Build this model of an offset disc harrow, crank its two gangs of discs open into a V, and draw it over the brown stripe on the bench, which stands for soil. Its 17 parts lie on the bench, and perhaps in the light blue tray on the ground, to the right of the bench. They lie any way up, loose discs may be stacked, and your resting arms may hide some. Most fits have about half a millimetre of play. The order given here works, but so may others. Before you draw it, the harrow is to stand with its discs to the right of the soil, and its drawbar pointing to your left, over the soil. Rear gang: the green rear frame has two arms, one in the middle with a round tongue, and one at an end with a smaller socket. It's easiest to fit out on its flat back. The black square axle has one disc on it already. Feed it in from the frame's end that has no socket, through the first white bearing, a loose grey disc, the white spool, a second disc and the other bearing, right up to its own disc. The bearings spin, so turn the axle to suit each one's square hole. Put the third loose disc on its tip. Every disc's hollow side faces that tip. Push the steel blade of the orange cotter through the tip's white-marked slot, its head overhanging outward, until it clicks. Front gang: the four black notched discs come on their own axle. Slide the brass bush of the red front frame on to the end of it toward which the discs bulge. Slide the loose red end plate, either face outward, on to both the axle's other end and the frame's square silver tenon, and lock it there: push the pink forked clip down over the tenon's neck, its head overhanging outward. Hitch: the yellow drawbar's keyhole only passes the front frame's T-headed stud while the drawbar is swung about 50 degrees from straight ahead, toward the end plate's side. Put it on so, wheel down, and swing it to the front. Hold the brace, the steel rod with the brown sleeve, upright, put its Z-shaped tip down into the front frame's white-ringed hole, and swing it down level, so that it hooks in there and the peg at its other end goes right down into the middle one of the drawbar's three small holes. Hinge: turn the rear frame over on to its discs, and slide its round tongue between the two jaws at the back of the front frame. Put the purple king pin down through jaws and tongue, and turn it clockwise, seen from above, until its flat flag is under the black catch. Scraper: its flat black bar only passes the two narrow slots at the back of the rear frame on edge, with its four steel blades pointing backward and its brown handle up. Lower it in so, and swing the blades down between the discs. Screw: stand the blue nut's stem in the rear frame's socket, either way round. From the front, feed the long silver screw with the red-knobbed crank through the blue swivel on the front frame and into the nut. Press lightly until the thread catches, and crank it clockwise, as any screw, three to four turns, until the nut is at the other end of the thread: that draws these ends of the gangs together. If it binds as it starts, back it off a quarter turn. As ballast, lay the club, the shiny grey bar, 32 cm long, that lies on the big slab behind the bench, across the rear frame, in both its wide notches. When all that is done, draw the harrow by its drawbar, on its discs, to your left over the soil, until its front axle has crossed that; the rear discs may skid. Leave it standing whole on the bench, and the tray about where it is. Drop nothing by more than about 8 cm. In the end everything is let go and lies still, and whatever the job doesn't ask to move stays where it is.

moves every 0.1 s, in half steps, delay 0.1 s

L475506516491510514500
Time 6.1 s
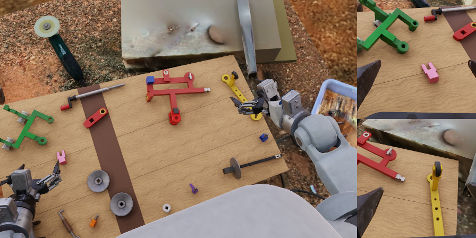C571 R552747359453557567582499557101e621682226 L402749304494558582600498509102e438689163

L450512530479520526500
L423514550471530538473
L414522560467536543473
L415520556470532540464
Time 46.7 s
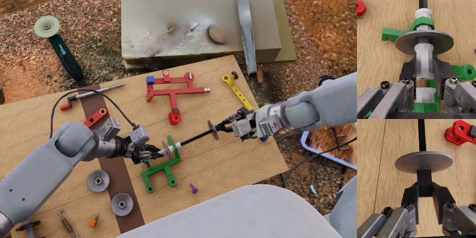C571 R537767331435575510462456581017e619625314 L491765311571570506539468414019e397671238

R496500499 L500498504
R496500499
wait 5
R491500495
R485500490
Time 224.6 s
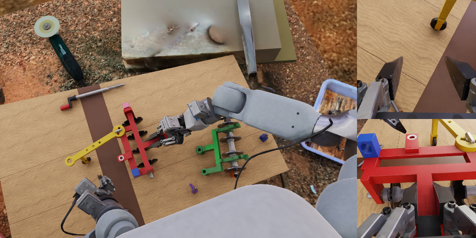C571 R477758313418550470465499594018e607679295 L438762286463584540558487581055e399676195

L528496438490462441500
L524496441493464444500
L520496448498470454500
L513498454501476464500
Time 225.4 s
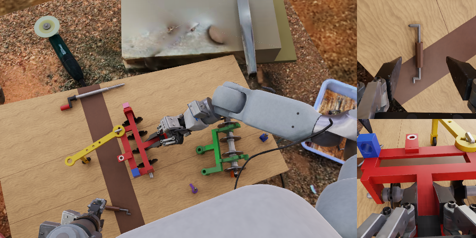C571 R477758313418550470465499594018e607679295 L447763267503596529514471595056e393658177

L499496504
hold
hold
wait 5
L500520504501500498474
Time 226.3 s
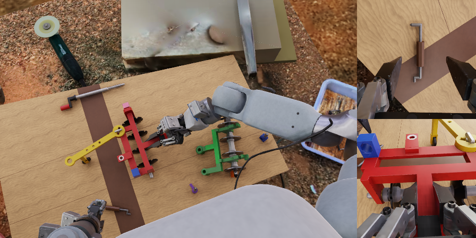C571 R477758313418550470465499594018e607679295 L447763268503595530514470594056e393659176

L501538509501500498474
L501534503498500499481
L501530503498500499486
L500530504499500497490
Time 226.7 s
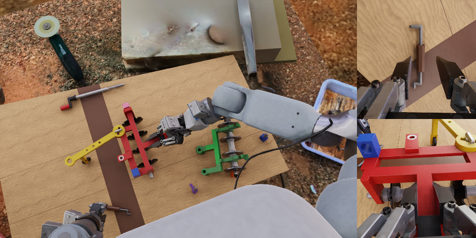C571 R477758313418550470465499594018e607679295 L447768269504595530514470594028e395662177

L501530503501500498494
L502520501
L504518500
L504518501
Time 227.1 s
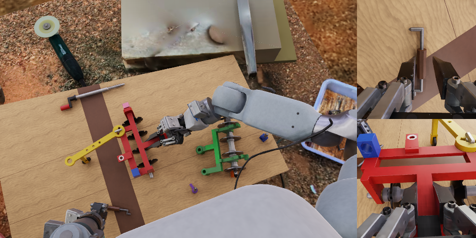C571 R477758313418550470465499594018e607679295 L447772270505595530514469594022e396664177

L501518503
L503518503
L502512501e511516498
L502510501
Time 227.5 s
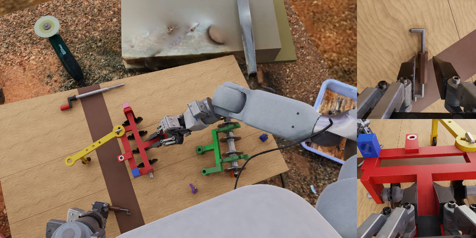C571 R477758313418550470465499594018e607679295 L447775271505595531514469594022e397666177

L501510498
L501508498498498499478
L501504498498498499478
L501502498498500499487
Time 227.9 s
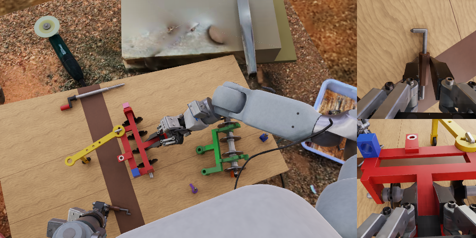C571 R477758313418550470465499594018e607679295 L447776271505595530514469594012e398667177

L501502498498500499488
L503502499500500500488
L502504501500500500488
L503504499
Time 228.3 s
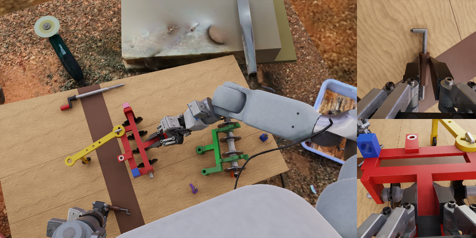C571 R477758313418550470465499594018e607679295 L447776271504595530514470594012e398667177

L503504497
L503502497
L503502497
L503502497
L503502497
L503502497
L501502496
L501502496
L501502496
L501502496
L501502498
L501502498
L500480496
L498458495
L478430492505504504490
L461416485511508506490
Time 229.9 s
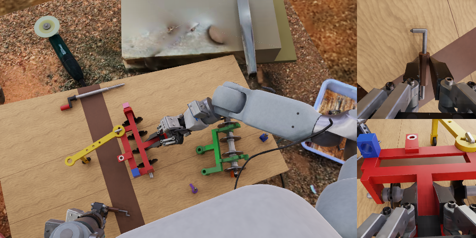C571 R477758313418550470465499594018e607679295 L446771270504595530515470594012e395661177

L445398475517512513490
L439384469520516516490
L459388483531530525490
L475398504543540533490
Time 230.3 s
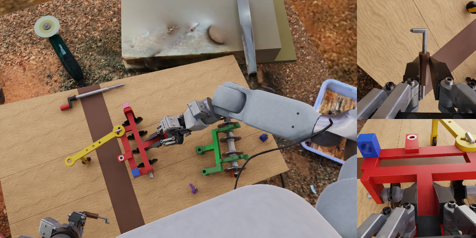C571 R477758313418550470465499594018e607679295 L432747267496588547532457584012e384630179

L504430508543542533490
L511450517542542535490
L516466525544540536490
L514474531546538536490
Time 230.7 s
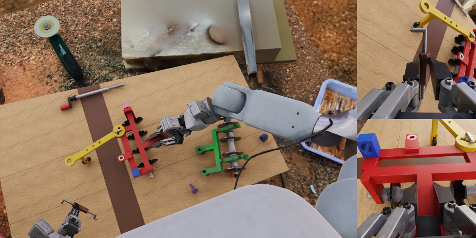C571 R477758313418550470465499594018e607679295 L435732273496565576568446550012e382620183

L511480532546536536490
L508478535545538538490
L506478541545538538490
L507476543547538539490
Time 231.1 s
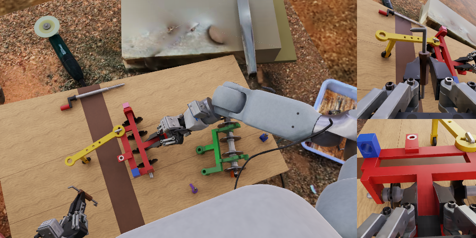C571 R477758313418550470465499594018e607679295 L440726280508536593590457509012e386632174

L518482554549538540490
L526490563549538540490
L544508576541530533490e582638452
L558524586533524527490e597654468
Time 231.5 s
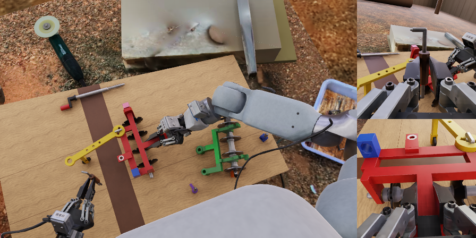C571 R477758313418550470465499594018e607679295 L451724291530509595594484471012e396650167

L554526573523514517490
L540526564515506510490
L535522543509506505490
L529516530507504505490e547552505
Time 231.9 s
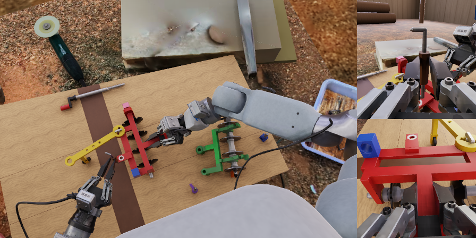C571 R477758313418550470465499594018e607679295 L460729302537501593593496463012e409670165

L511508517505502504490e536530496
L497502507
L490500503
L497496503
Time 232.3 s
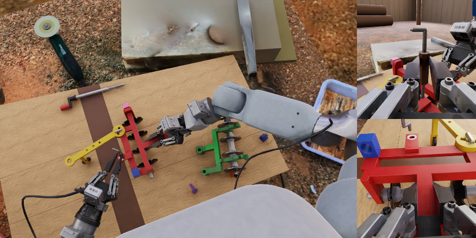C571 R477758313418550470465499594018e607679295 L463731304539499592592498461012e414676165

L497496503
L497496503
L497496503
L497496503
L497498501
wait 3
L499504502
L499510502499498502490
L502514501
L500516500499498502490e528514489
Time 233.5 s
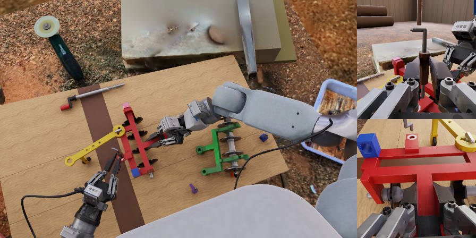C571 R477758313418550470465499594018e607679295 L463732305538499592592499462012e416677165

L501514498e531514486
L498514499
L498514499
L500512500
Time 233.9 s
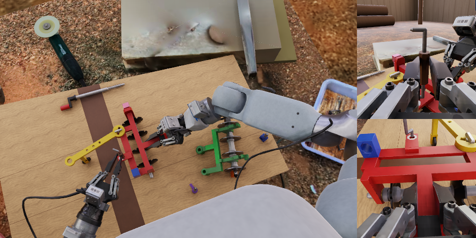C571 R477758313418550470465499594018e607679295 L463734305537500593593499463012e420680164

L500510500e524512492
L503512499e531514490
L498510499
L498506499
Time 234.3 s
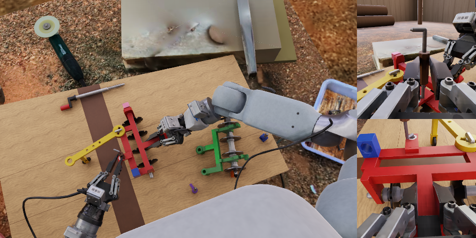C571 R477758313418550470465499594018e607679295 L463736305538499593593500462012e423681164

hold
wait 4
L491502501493500485490
L483502504486500469490
L480504508485502467490
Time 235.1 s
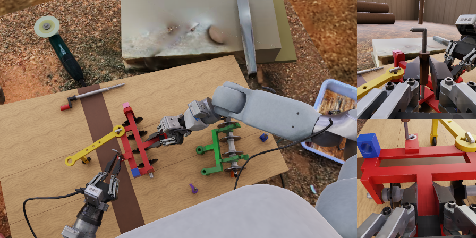C571 R477758313418550470465499594018e607679295 L461736305537500593592487463012e423682164

L482504508485502467490e505508504
L482506508485502467490e514512503
L478508509485500465490
L480508508487500467490
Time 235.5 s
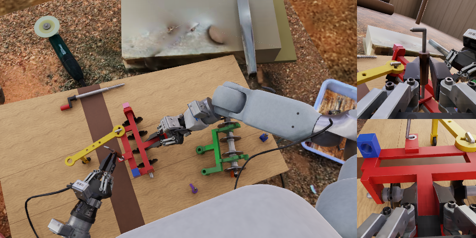C571 R477758313419550470465499594018e607679295 L457736307538500592585460465012e422682165

L485508507488500474490
L487508506491500479490
L487508506491500479490
L487508506491500478490
